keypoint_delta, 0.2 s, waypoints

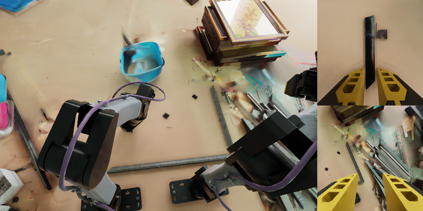R 402 405 269, 12 89 43, 96 1 -29, 45. L -133 670 289, -37 91 19, 69 13 71, 20. Camera 687, 0 87 49, 100 0 0

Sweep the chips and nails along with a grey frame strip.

R500500500504500499495500501 L521500527482496486511501515
